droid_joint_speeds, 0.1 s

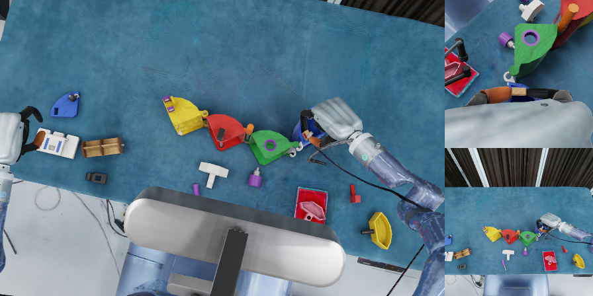R joints 59 -70 3 -60 -119 41 62, 473 -159 149, -30 39 -87, 75 66 4, 20, tips 3 102 108, -8 121 133, -13 79 74, -29 85 66, -47 88 59. L joints 0 -58 -11 -105 76 80 7, 332 440 224, 46 -38 -80, 89 23 40, 18, tips -3 103 110, 14 123 133, 23 76 92, 36 81 76, 55 87 71. Camera 216 -5 1103, 18 4 -98, 23 -97 0

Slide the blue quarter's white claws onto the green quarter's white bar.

[0.02, -0.01, 0.03, -0.04, 0.03, -0.06, -0.04, 1.00, 0.000, 0.000, 0.000, 0.000, 0.000, 0.000, 0.000, 0.000, 0.000, 0.000, 0.000, 0.000, 0.000, 0.000, 0.000, 0.00, 0.00, 0.00, 0.00, 0.00, 0.00, 0.00, 0.77, 0.000, 0.000, 0.000, 0.000, 0.000, 0.000, 0.000, 0.000, 0.000, 0.000, 0.000, 0.000, 0.000, 0.000, 0.000]
